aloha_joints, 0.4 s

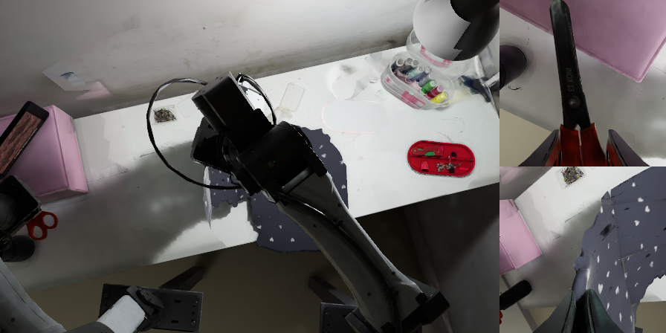R joints 44 112 120 -72 -14 58, 303 114 242, 14 46 -88, -17 -86 -48, 9. L joints 48 84 80 -80 0 0, 177 427 182, 6 7 -100, 74 -67 0, 31. Camera 175 37 910, 15 1 -99, 8 -100 0
[0.844, 1.470, 1.395, -1.404, -0.002, 0.001, 0.32, 0.760, 1.957, 2.095, -1.263, -0.236, 1.020, 0.09]

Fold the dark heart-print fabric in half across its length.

[0.844, 1.470, 1.395, -1.404, -0.002, 0.001, 0.26, 0.592, 1.864, 1.978, -1.280, -0.390, 0.805, 0.00]
